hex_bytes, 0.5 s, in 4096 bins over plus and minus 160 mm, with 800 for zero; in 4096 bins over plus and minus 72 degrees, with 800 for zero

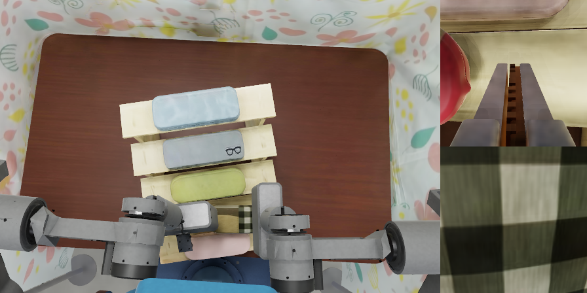R 87 794 -26, -4 100 -2, 1 -2 -100, 63. L -62 768 -38, 15 98 -13, -98 13 -11, 0. Camera 940, 0 98 17, 100 0 0

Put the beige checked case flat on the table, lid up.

A2A73C46E6FE8DF6BB28D9B5A058E17A69067CAFFF
